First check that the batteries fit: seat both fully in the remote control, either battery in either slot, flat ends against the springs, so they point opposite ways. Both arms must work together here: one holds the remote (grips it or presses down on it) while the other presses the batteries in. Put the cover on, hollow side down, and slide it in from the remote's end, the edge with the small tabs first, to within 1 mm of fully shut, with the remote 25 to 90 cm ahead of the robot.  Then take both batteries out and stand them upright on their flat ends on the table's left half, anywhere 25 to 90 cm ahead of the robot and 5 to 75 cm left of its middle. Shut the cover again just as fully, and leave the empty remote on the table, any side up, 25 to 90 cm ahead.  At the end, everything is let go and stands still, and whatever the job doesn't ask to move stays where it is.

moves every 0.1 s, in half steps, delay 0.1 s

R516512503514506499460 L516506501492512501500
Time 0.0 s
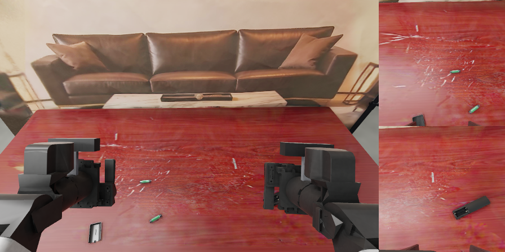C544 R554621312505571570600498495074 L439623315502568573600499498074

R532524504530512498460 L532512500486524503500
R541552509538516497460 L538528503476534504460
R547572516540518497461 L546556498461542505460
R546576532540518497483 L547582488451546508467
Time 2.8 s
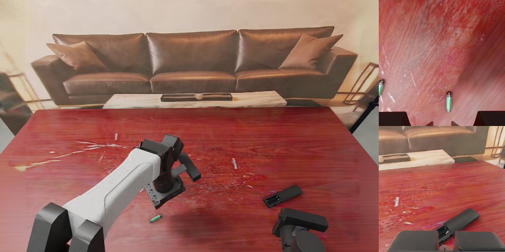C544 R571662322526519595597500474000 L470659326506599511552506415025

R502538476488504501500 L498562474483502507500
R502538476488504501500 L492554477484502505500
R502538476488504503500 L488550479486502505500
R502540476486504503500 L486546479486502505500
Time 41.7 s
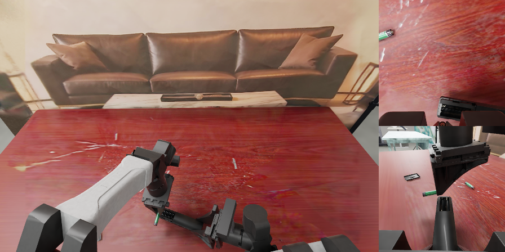C544 R500670309411525538538496592033 L472664319505598518599498486008

R498538496496512498490 L520462502521440490493
R504534496496512496490 L518462505521438490493
R505536486490510495490 L520462506521438490493
R508542479485508493490 L522462506521438490493
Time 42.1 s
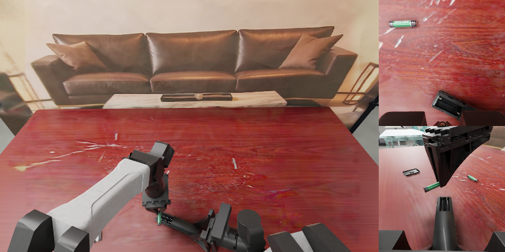C544 R500673309412526540540498591033 L473663318500597523599497510008

R508548473481508492490 L522462504521440492493
R510554469479508490490 L520462504521440492493
R508548473483510491490 L516464495518438495493
R508542477485508493490 L511468489514438497493
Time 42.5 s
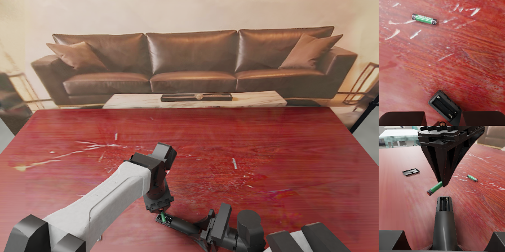C544 R500673309412526540541498591033 L475662318494596527593496537008

R508542477485508493490 L509468487514438497493
R508542477485508493490 L507468487514438497493
R508542477485508493490 L509472491512438499493
R508542477485508493490 L512474497512438499493
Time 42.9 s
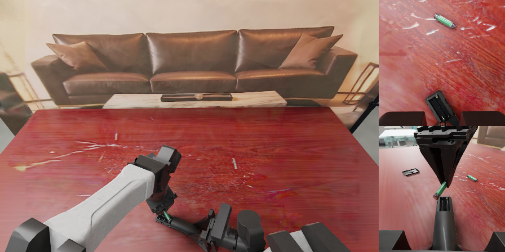C544 R500673309412526540541498591033 L477662318485594529579494561008

R508542477485508493490 L510472495512438501493
R508542477485508493490 L510472497512438501493
R508540479485508493490 L508486497510452501493
R506534480487506493490 L506504494506466500493
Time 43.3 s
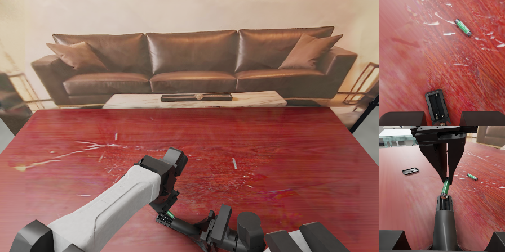C544 R500675309413526541542498591033 L479661318476593529560490579008

R505528484486504495490 L505516490500480500493
R505528484486504495490 L503520488498486502493
R505528484486504495490 L503522486496492502493
R505528484486504495490 L503524486496494502493
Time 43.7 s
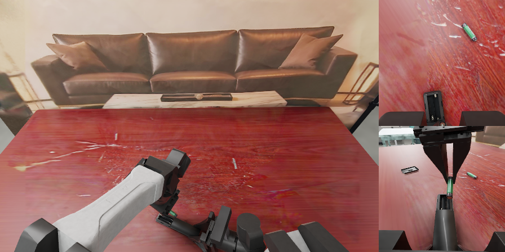C544 R500675308413527541542498591033 L480662319473592529552489585008

R505528484486502495490 L503524486
R505528484486502495490 L503524486
R505528484486502495490 L503518490
R505528484486502495490 L500512494498496496493
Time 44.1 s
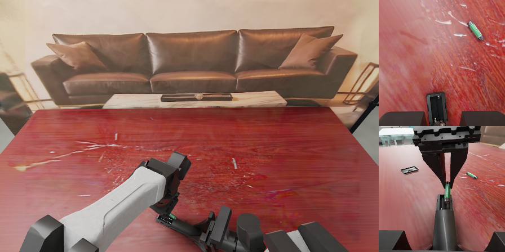C544 R500675308413527542543498590033 L479664317471592526551491586008

R505528484486502495490 L502506498
R505528484486502495490 L502506496
R505528484486502495490 L506506494
R505528484486502495490 L506506494
R505526484488502495490 L506506494
R505526484486502495490 L504506496
R505528484486502495490 L504506496
R505526484486502495490 L504506496
R505526484486502495490 L504506494
R505526484486502495490 L504506494
R505528484486502495490 L504504494
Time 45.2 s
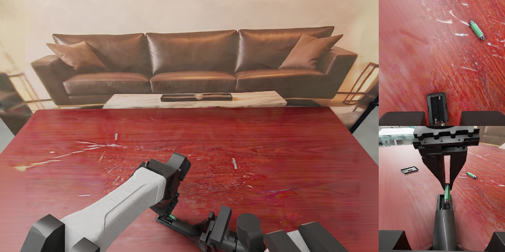C544 R500675308413527542543498590033 L479665317471592526551491586008

R505528484486502495490 L506502496
R505528484486502495490 L506502496
R505526484486502495490 L506500496
R505526484486502495490 L504498498
